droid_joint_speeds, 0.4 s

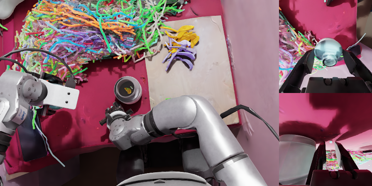R joints -85 6 110 12 -55 12 56, 222 133 12, 51 30 -81, -52 86 -1, 21. L joints -101 92 -101 -7 -11 5 -73, 253 257 133, -1 1 -100, -96 29 1, 67. Camera 156 -17 718, 14 8 -99, -10 -99 -10

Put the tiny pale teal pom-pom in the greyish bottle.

[0.01, -0.01, 0.01, -0.03, -0.01, 0.02, 0.01, 0.98, 0.00, 0.00, 0.00, 0.00, 0.00, 0.00, 0.00, 0.31]
